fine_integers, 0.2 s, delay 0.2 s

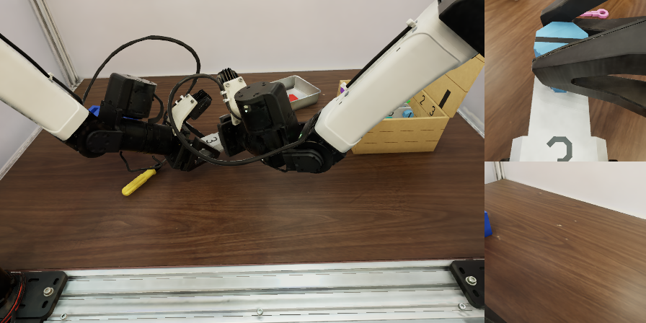R 312 43 105, 86 44 -26, 47 -88 9, 22. L 287 92 56, 42 -74 -52, -87 -50 2, 55. Camera -215 10 454, 75 1 -66, -1 -100 -3
31193,4307,10536,-22310,-6490,-17540,2230,28742,9243,5597,20604,-11771,11379,5529

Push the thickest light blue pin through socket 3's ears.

31312,4203,9004,-22061,-6580,-17155,0,28715,9224,5598,20588,-11776,11366,1404
